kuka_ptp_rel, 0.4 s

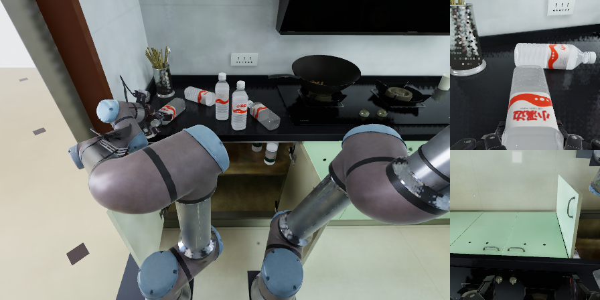R joints -20 -75 0 -11 -61 -109, 146 -548 397, 49 -11 -87, 5 99 -10, 88. L joints -50 -88 -115 -35 38 -129, 618 248 33, 75 -38 -53, -45 -89 0, 59. Camera -255 -2 583, 75 -2 -66, -2 -100 1

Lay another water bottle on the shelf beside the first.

L: PTP_REL {A1 0.06, A2 1.32, A3 3.18, A4 -4.53, A5 -0.01, A6 0.09}
L: GRIP(19.4)
